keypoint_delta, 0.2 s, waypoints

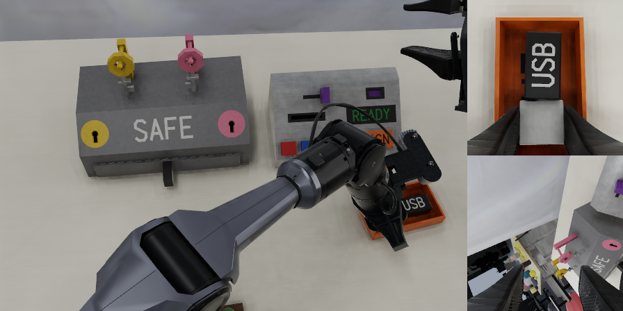R 209 422 448, -61 49 62, 6 81 -58, 42. L 230 707 365, 42 90 12, 26 1 -97, 32. Camera 729, 0 84 55, 100 0 0

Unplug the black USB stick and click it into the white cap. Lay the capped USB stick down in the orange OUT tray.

R500500500499497502500504497 L500502500490501532507502469
